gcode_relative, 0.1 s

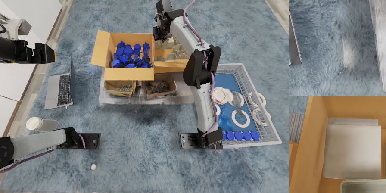R 594 -119 116, 57 10 -81, 18 -98 0, 4. L 278 352 300, 47 -2 -88, -2 -100 2, 94. Camera -7 -36 618, 38 1 -93, 0 -100 -1

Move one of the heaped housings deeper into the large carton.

T1 G91 G1 X-0.5 Y1.0 Z-0.3 A0.1 B0.0 C0.1 S0.7
